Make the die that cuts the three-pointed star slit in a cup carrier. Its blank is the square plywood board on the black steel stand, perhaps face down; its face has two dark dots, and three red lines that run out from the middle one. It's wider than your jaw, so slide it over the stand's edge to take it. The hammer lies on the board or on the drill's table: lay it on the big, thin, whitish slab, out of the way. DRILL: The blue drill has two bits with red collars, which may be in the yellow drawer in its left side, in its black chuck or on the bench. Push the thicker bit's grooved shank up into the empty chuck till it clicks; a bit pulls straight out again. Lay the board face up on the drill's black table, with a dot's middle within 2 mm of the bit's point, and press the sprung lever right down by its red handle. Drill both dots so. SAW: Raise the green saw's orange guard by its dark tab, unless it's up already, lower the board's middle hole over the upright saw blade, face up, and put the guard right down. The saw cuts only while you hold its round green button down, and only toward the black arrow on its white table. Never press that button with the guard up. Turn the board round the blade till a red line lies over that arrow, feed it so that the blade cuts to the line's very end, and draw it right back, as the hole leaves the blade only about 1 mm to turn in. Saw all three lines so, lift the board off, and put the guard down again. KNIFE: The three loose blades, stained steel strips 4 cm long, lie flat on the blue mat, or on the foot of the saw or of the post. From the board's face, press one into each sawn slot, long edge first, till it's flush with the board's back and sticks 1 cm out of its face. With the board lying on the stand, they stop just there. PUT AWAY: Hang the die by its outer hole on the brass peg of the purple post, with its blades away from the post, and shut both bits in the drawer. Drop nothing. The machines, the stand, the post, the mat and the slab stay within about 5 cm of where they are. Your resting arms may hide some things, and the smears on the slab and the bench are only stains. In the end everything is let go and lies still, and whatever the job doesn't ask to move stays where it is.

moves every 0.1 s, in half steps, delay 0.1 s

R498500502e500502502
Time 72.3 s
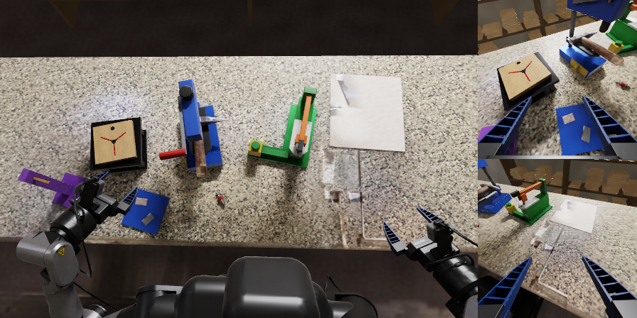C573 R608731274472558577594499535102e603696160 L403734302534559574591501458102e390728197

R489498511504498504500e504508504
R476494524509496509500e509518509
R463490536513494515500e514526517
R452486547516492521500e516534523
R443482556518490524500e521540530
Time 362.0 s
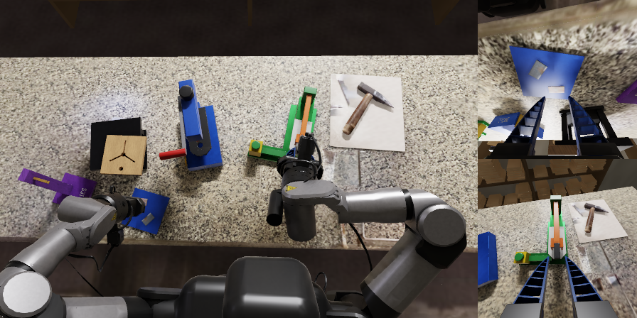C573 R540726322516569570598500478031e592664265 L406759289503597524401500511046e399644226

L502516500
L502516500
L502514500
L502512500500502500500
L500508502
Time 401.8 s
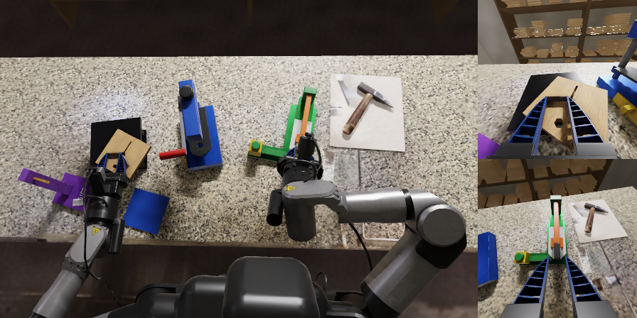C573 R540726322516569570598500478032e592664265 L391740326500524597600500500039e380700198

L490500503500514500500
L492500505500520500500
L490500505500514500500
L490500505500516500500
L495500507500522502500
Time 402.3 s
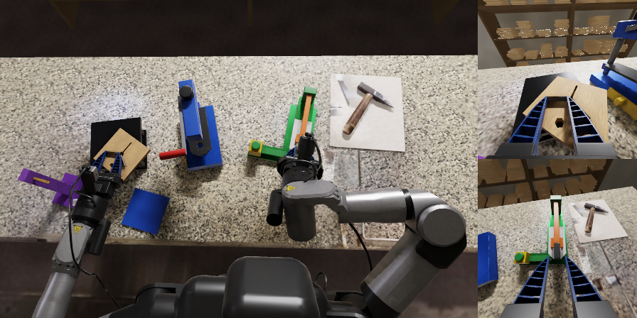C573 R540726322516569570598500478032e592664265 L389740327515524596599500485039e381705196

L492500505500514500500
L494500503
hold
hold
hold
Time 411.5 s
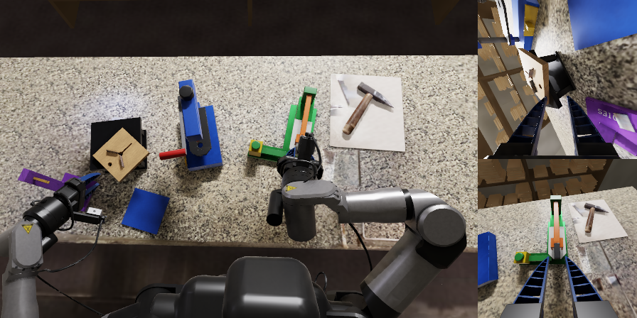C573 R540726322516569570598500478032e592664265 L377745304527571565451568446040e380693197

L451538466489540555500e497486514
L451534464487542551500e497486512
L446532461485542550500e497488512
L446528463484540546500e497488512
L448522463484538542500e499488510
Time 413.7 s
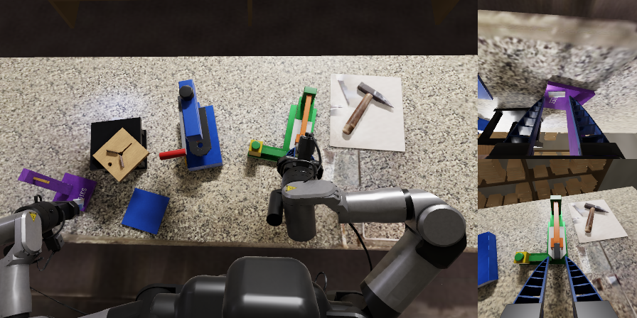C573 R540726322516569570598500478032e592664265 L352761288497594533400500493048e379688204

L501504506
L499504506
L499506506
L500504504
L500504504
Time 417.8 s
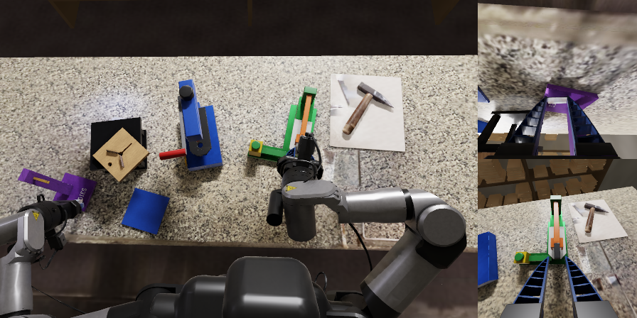C573 R540726322516569570598500478032e592664265 L352763289498594534400500493039e378688205

L500488500
L502480498
L502472496
L500478500
L500480498
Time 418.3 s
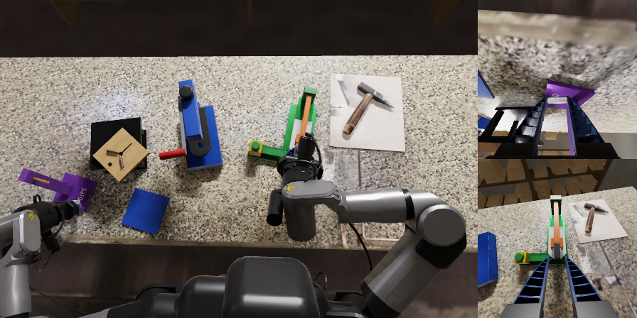C573 R540726322516569570598500478032e592664265 L352759288498594534400500494039e379688204

L501474494
L502480498
L500490502
hold
hold
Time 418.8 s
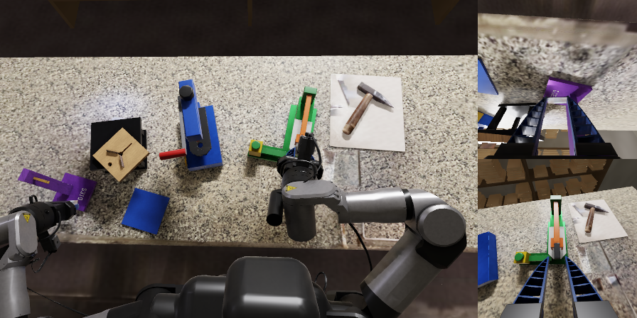C573 R540726322516569570598500478032e592664265 L352756287498594534400500493039e379688203

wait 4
L505500506502498500500e500500498
L513504513507492493500e501502492
L526508522515484487500e503504484
L536512525520476480500e504506476
L545512528524470474500e505506469
L551508529527462465500e507504467
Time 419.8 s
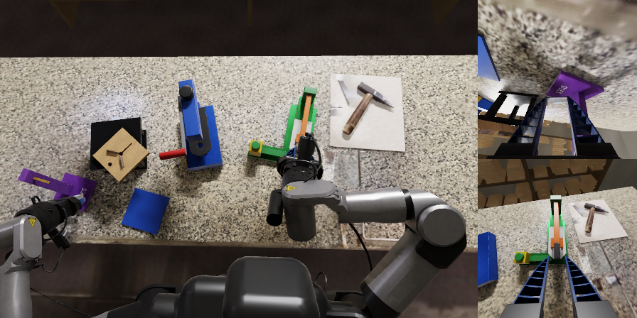C573 R540726322516569570598500478032e592664265 L358756293503589546403514480039e379689199

L553500529528458459500e511504463
L549492526530454455500e512502461
L542484522530452451500e514500459
L536480515527450449500e514498459
L525476510525450449500e516498460
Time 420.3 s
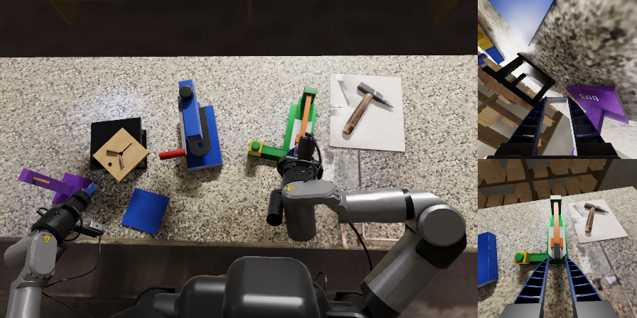C573 R540726322516569570598500478032e592664265 L370753301510569571433558454039e382689190

L516476503522456454500e517496464
L508476497520460458500e515494468
L502478496517466464500e514494475
L499486494512474473500e510496481
L500492496507484485500e507496489
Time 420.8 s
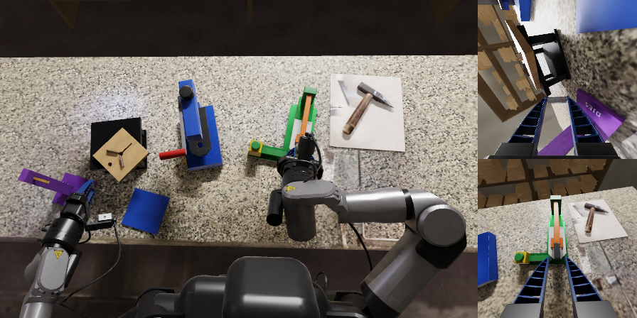C573 R540726322516569570598500478032e592664265 L372746302504551586479584451039e386688182

L502500496501494494500e504498496
hold
hold
hold
hold
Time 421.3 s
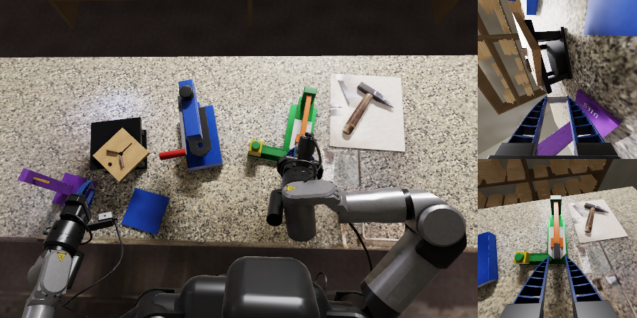C573 R540726322516569570598500478032e592664265 L372746302502550587485586451039e386688181

L502496504502500498500e500502502
L506488518505496493500e495500509
L509474535509492485500e490494519
L521460554514492479500e485490532
L526448568517488470500e482486542
L529444576519484462500e481482552
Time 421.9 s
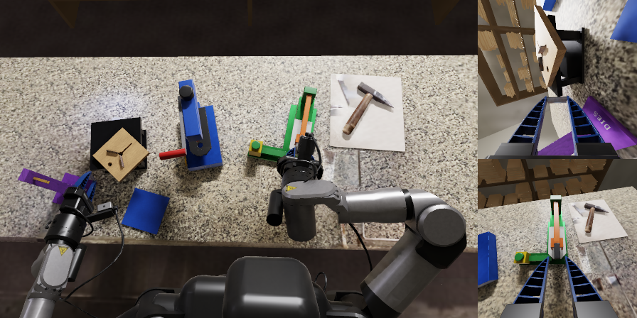C573 R540726322516569570598500478032e592664265 L374740310502543590501590457039e384686186

L534442581518482456500e481480560
L536440585519480450500e482476570
L540442587519478446500e485474578
L540450585517474444500e490474583
L539460579514472438500e494472589
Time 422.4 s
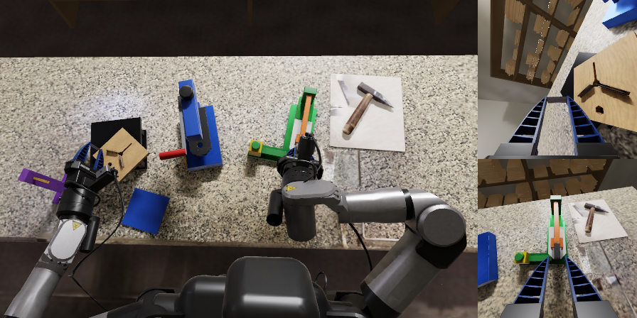C573 R540726322516569570598500478032e592664265 L382724332496525597554582481039e380680205

L541472573512470437500e501472592
L538486563508468439500e509472594
L541500552507466441500e517472595
L538514541503464445500e523474596
L539528527501462450500e531476594
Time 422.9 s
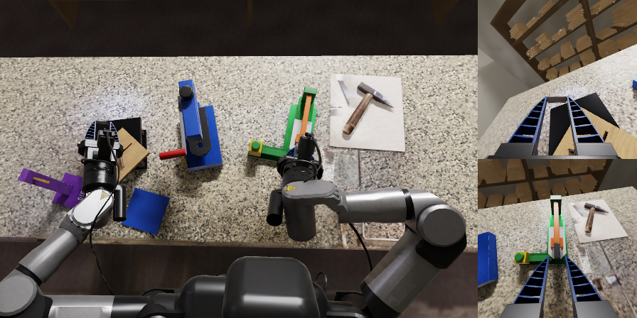C573 R540726322516569570598500478032e592664265 L389722346480524595590544508039e382673226

L533528513502460456500e539476591
L534530499500460462500e544478584
L531532485501460468500e547482578
L530530477502462476500e551484574
L527524469503464484500e552486567
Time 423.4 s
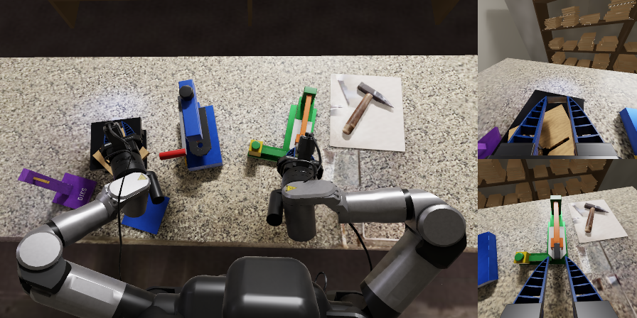C573 R540726322516569570598500478032e592664265 L395731346456534583589509544039e392668248

L523518464503466490500e552488559
L521510462503470494500e549490552
L519504462504474498500e546492542
L515498466504480502500e541494534
L514496473504484504500e533496527
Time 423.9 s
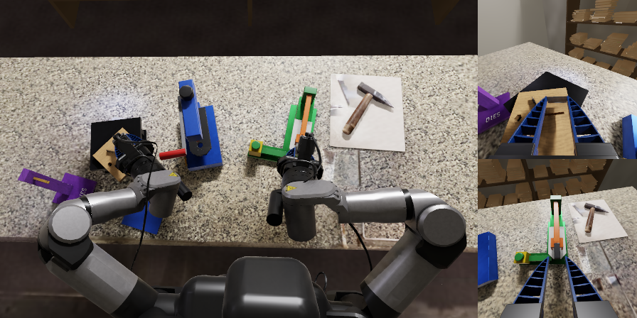C573 R540726322516569570598500478032e592664265 L399735335435536567572500570039e404666261

L508494479504488502500e524498520
L507498489502494502500e515498511
L504496496e506498503
hold
hold
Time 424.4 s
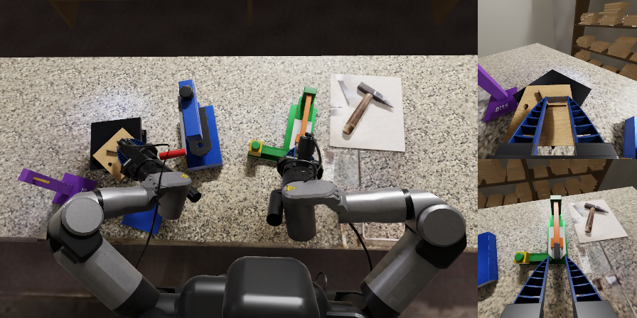C573 R540726322516569570598500478032e592664265 L400734332430534563567500574039e409665265

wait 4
L500504500
L502508498
L502512496
L500512496
L500512496e517492508
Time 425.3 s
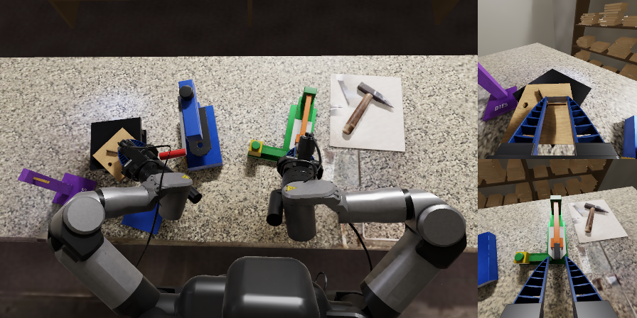C573 R540726322516569570598500478032e592664265 L401735331430534563567500574039e409666265

L500510496e521490510
L502504500
L500504500
L500506500
L500508500
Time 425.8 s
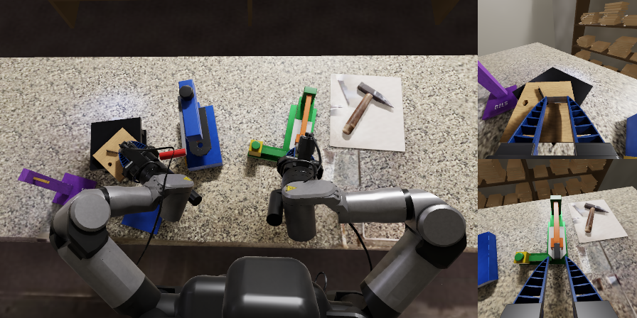C573 R540726322516569570598500478032e592664265 L401737331430534563567500574039e412664267

L500508502e517492506
L498504502e519490506
L498504500
L498504500
L498504500
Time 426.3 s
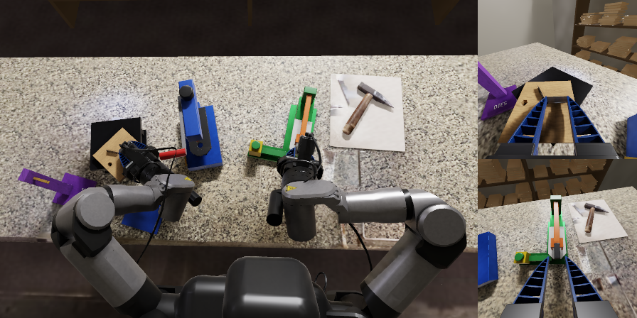C573 R540726322516569570598500478032e592664265 L401738331430533564567500574039e414663267

L496504502
L496506502e512494503
L498506500e514492505
L498498502
L498500504
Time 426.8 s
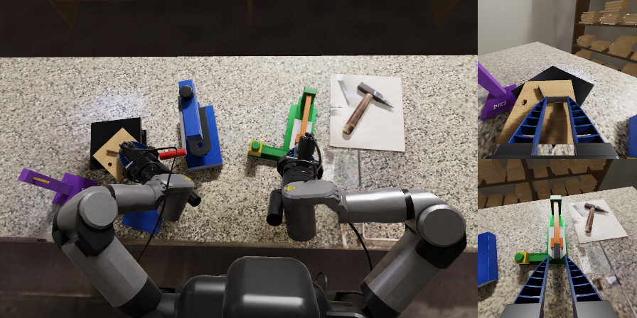C573 R540726322516569570598500478032e592664265 L400739331430534563567500574039e416663268

L498500504
L498502502
L498506500
L498506500
L498504500e508498503
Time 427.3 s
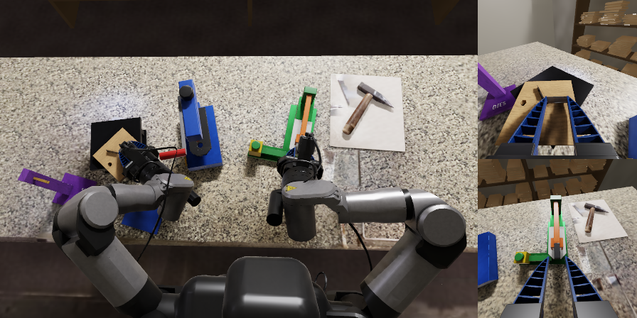C573 R540726322516569570598500478032e592664265 L400739331430534563567500574039e416662268

Le508496503
hold
hold
hold
L500502502
L500504502
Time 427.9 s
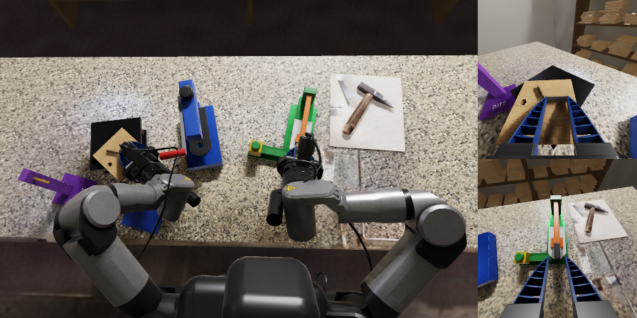C573 R540726322516569570598500478032e592664265 L400739331430534563567500574039e417662268

L498506500
L498508500
L498506500
L500506498
L500504498
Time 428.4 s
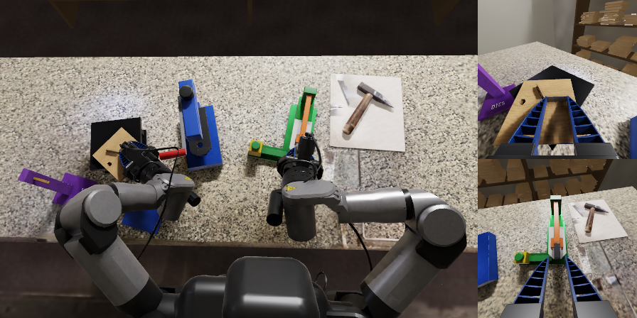C573 R540726322516569570598500478032e592664265 L400740332430534563567500574039e417663269

L500504498
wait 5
L500500500498498500514
L500498500498498500508
L502496504
L500496502
L500488502
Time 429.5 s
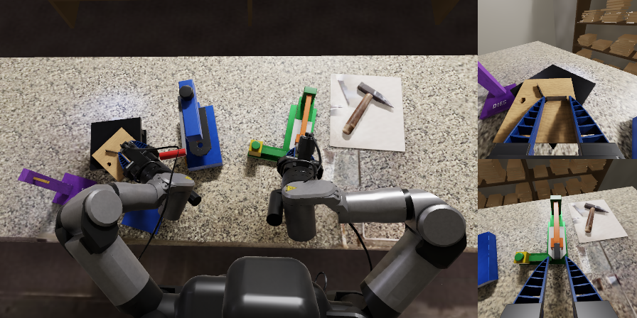C573 R540726322516569570598500478032e592664265 L400740331430534562567501574048e417662269

L500478502
L502472502
L502472502
L500482504
L500490504
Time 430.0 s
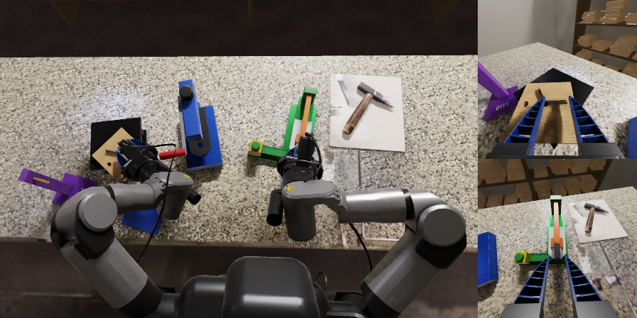C573 R540726322516569570598500478032e592664265 L400736331430534562567501574047e416660267

L500496502
L500496502
L500496502
L500496502
L500496502
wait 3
L496500502502500500470
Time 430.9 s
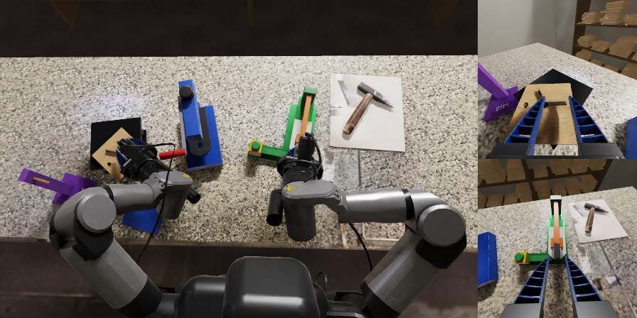C573 R540726322516569570598500478032e592664265 L400735332430534562567501574047e416660266

L491502507502500500470
L492502505500500500483
L490504503
L490504503
L490502503
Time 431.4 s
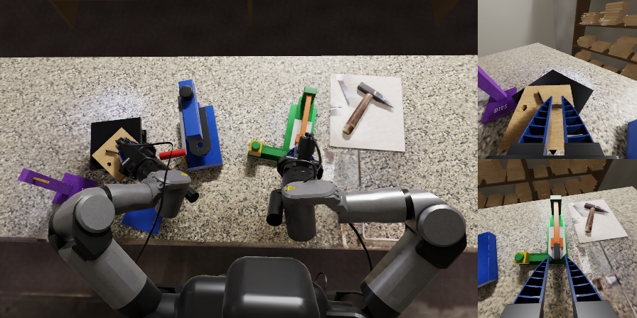C573 R540726322516569570598500478032e592664265 L398735333430534563567500574018e415660266

L494506501
L498510500
L498512500
L500510500
L500510500
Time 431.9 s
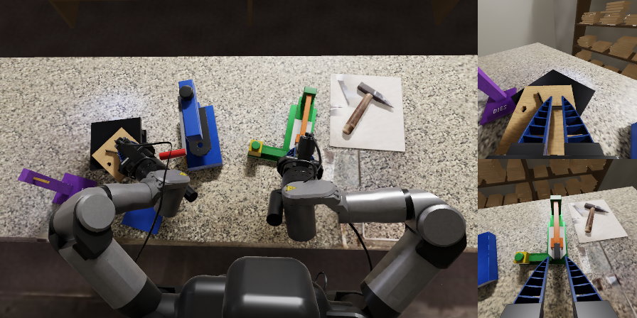C573 R540726322516569570598500478032e592664265 L398736333430534563567501574018e415661266

L500510500
L500510500
L500512500
L500512498
L500512498
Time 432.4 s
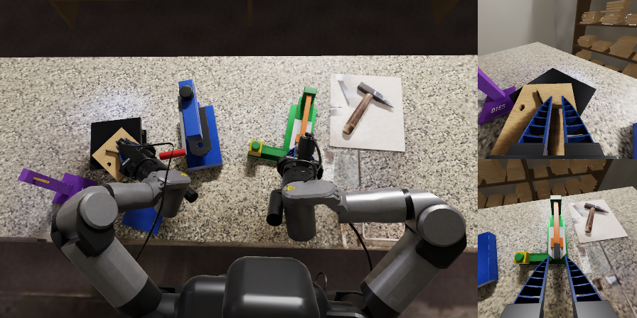C573 R540726322516569570598500478032e592664265 L398738333430534563567500574018e416662268

L500514498
L500514498
L500514496
L501514494
L501514494
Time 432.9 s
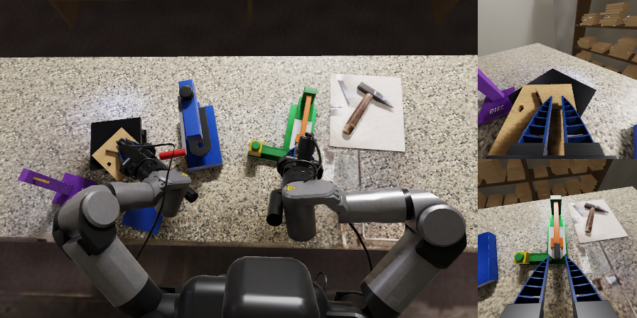C573 R540726322516569570598500478032e592664265 L397739334430533563567500574018e416662268

L501514494
L501514494
L501514494
L501514494
L501514494
L501514494
L501514494
L501514494
L501514494
L501514494
L501502494496500498522
L501490494496500498522
L502488496498500498514
L502488500
L502492498
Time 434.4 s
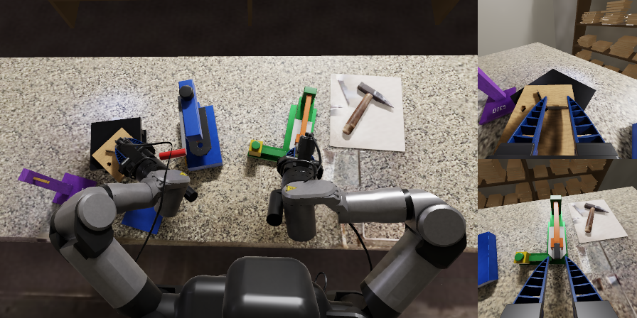C573 R540726322516569570598500478032e592664265 L397737333430534563567501574040e415661267

L502492498
L504492496
L507488493
L511484489
L513482489
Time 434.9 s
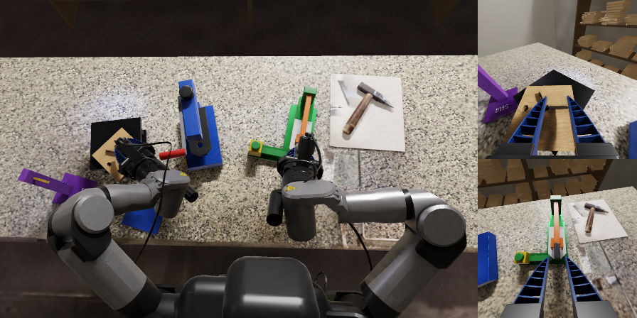C573 R540726322516569570598500478032e592664265 L398735332430535562567501574040e415659266

L513482489
L510488495
L504494500e508492501
hold
hold
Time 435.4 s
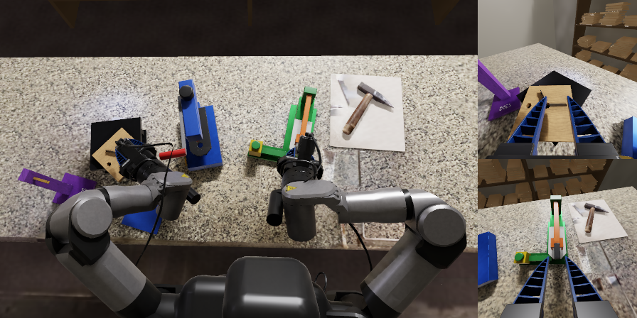C573 R540726322516569570598500478032e592664265 L400732331430534563567501574040e415657264

hold
hold
L493500495502496498500e496500498
L472498482505486491500e483496486
L445494467508472479500e463492467
L427496451511460469500e443492449
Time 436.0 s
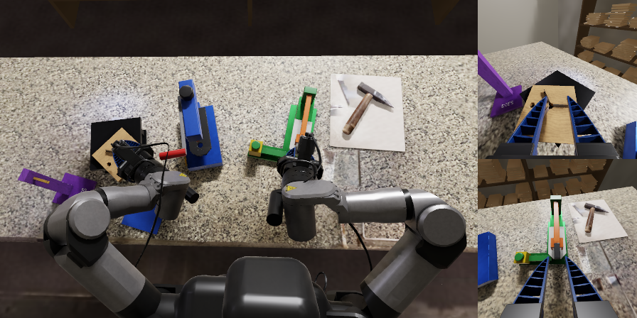C573 R540726322516569570598500478032e592664265 L395732327427538556559494581040e411657260

L420502437514452459500e432496436
L427518424515446450500e425504425
L442530417519442442500e424516419
L466546417518442436500e424530415
L493554426518444432500e430544414
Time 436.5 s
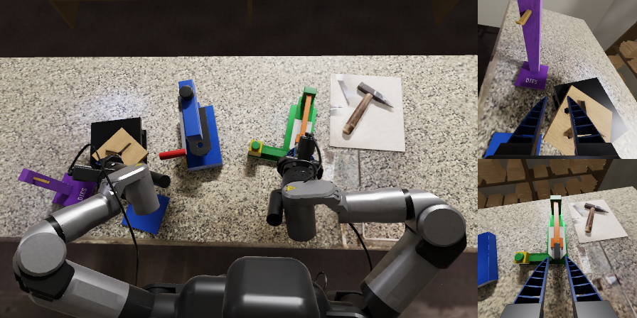C573 R540726322516569570598500478032e592664265 L380737309429564530511469594040e396658245

L518558438518448430500e438554419
L540552452516454432500e449558426
L551546465514460438500e460560439
L550534479511468447500e471554452
L541526484506476459500e481544466
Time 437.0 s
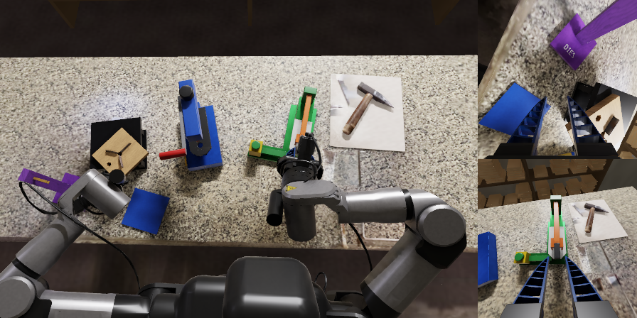C573 R540726322516569570598500478032e592664265 L388750295467593517453468582040e383671227

L528512497506488475500e488530481
L512502501503496492500e495512492
hold
hold
hold
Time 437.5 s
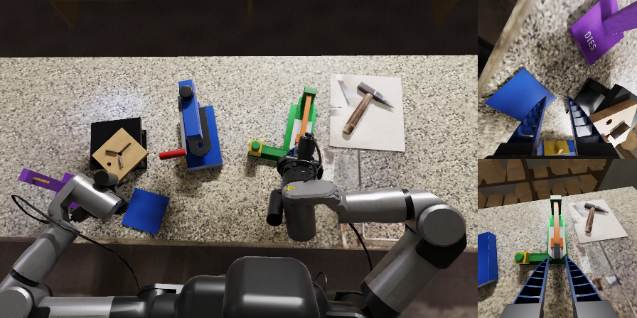C573 R540726322516569570598500478032e592664265 L393753294480596518442474577040e380677223

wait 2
L502504500500496496500e498504498
L512512495501490484500e495516488
L527520491503478468500e490534475
L539526492506468453500e489550463
L552524495506458439500e490566455
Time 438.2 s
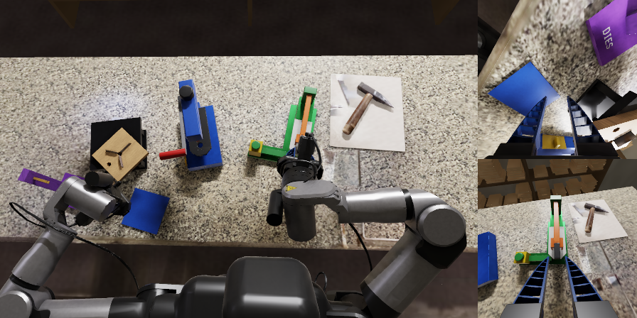C573 R540726322516569570598500478032e592664265 L398756293498598518427486567040e379684218

L558516501507450427500e493578446
L561504512511446419500e501590442
L554488523510440415500e508596439
L539474529510436409500e520600438
L519458536511436407500e530602439
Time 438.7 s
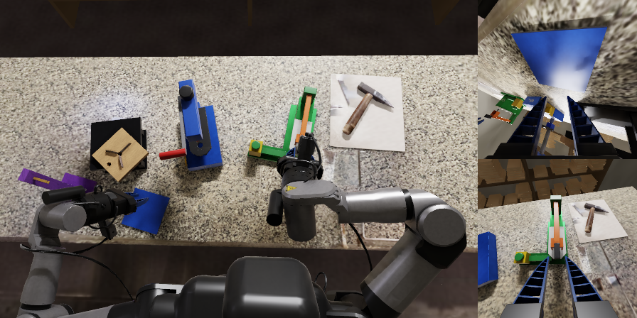C573 R540726322516569570598500478032e592664265 L414756296553576539415546526040e381705204

L493454537511436407500e541600442
L471454535512438411500e550594449
L448458527510442415500e554584455
L435466518511446421500e557574463
L430480508510452431500e555562469
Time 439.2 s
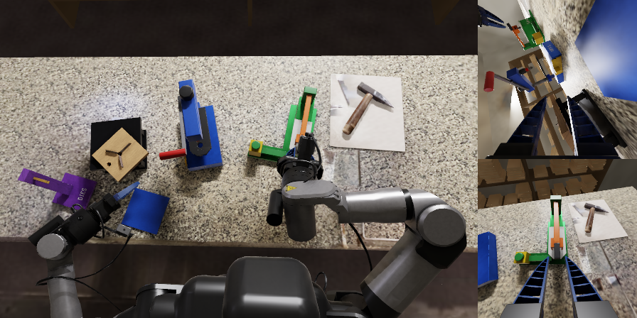C573 R540726322516569570598500478032e592664265 L406744304561520576469595500040e391727192

L436492500507462445500e548550475
L445498495504472459500e537534485
L466498497504482476500e521520490
L484500499501492490500e510508495
L494502499
